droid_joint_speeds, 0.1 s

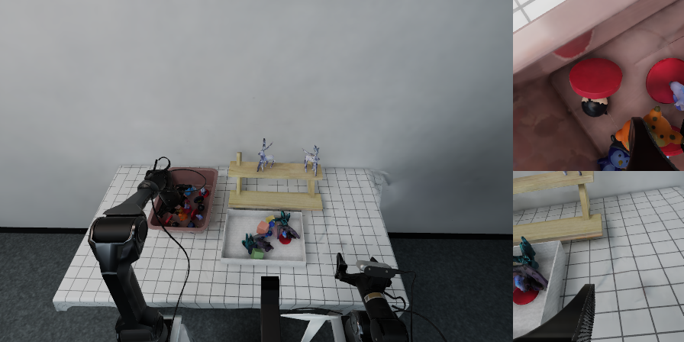R joints -3 2 0 1 25 7, 169 -307 148, 92 -5 -38, -10 -99 -11, 100. L joints 1 111 -78 -1 53 -57, 404 302 79, 13 -1 -99, 83 -54 12, 29. Camera -103 14 882, 66 -2 -76, -2 -100 1

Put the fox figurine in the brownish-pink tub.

[0.00, 0.00, 0.00, 0.00, 0.00, 0.00, 0.00, 0.00, 0.01, -0.04, 0.00, 0.06, 0.01, 0.57]
